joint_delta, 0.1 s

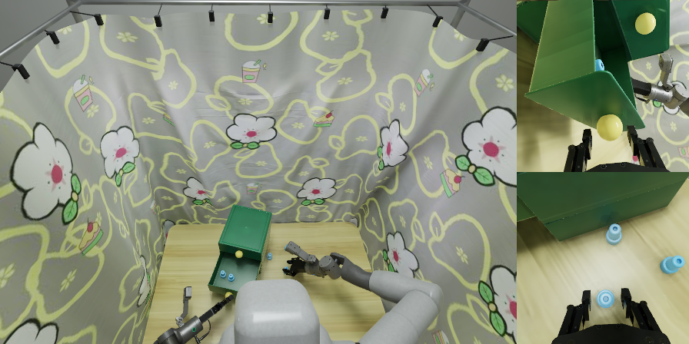R joints 66 55 -107 -96 63 15 6, 426 -116 63, 36 56 -75, 84 -54 0, 38. L joints 45 33 -5 -110 -80 31 -31, 272 145 116, 62 -76 -21, -9 -33 94, 45. Camera -81 47 1257, 68 -3 -73, -3 -100 1

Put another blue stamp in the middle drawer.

R499499499502499498501501 L500500500500500500500501
